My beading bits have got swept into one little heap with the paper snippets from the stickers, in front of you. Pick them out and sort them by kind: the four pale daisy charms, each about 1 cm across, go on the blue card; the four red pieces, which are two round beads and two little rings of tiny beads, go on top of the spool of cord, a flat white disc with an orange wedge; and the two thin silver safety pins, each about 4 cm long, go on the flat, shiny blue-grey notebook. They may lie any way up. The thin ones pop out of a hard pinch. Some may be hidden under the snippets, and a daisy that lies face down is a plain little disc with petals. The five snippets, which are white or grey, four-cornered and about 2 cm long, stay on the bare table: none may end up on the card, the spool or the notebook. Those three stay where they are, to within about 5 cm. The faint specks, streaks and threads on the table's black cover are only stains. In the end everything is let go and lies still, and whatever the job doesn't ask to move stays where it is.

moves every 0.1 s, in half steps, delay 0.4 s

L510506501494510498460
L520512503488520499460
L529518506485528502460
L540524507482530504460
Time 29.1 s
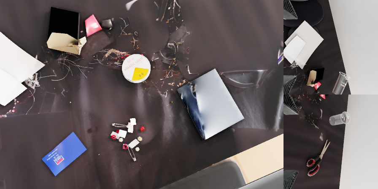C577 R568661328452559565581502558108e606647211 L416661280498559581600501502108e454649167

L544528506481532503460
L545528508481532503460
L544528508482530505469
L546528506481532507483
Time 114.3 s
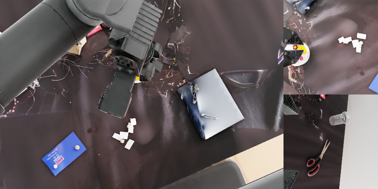C577 R568661328452559565581502558108e606647211 L496703306502600500406501533012e443614260

L500516500
L501518498
L501516496
L501510498
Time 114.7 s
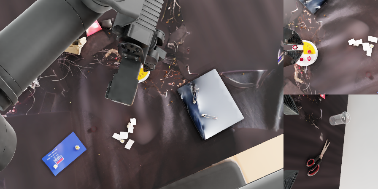C577 R568661328452559565581502558108e606647211 L497704310502600501404502529012e447613262

L501510498
L501512498
L501514498
L502510499
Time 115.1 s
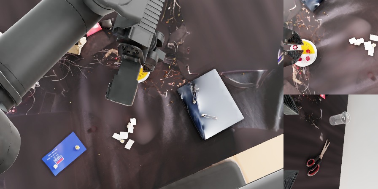C577 R568661328452559565581502558108e606647211 L497707310502600501404501529012e448614262

L501504498
hold
hold
hold
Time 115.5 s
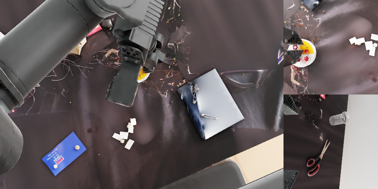C577 R568661328452559565581502558108e606647211 L497709310502600501404501529012e449615262

L501502498500500500510
L501502498500500500510
L501502498500500500508
hold
hold
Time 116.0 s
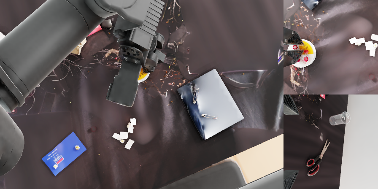C577 R568661328452559565581502558108e606647211 L497709310502600501404501529013e449615262

hold
hold
L500482500
L500466500
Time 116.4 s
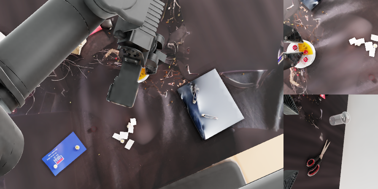C577 R568661328452559565581502558108e606647211 L497709310502600501404501529021e448615262

L495468486501502498500
L491480471500506500500
L485490448500506500500
L484492436501506498500
L484494438499506498500
L488496439499508498500
